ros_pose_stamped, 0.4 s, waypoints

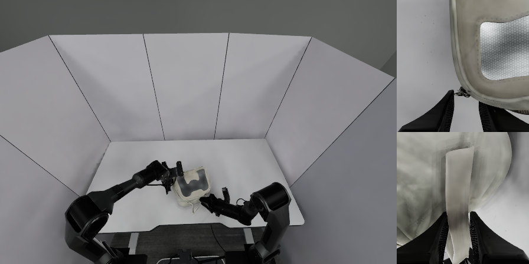R 221 -79 79, 45 80 -40, -32 -27 -91, 23. L 323 93 136, 34 -8 -94, -92 -23 -31, 28. Camera -89 -34 904, 70 -3 -71, -3 -100 1
right_pose: {position: {x: 0.2214, y: -0.0794, z: 0.0793}, orientation: {x: -0.791, y: 0.273, z: -0.100, w: 0.539}}
right_gripper: {position: 0.0229}
left_pose: {position: {x: 0.3230, y: 0.0935, z: 0.1365}, orientation: {x: -0.767, y: 0.617, z: -0.160, w: 0.073}}
left_gripper: {position: 0.0280}

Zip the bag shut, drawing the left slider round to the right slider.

right_pose: {position: {x: 0.2383, y: -0.0820, z: 0.0820}, orientation: {x: -0.771, y: 0.313, z: -0.097, w: 0.546}}
right_gripper: {position: 0.0124}
left_pose: {position: {x: 0.2714, y: 0.0702, z: 0.1229}, orientation: {x: -0.805, y: 0.579, z: -0.120, w: 0.038}}
left_gripper: {position: 0.0168}
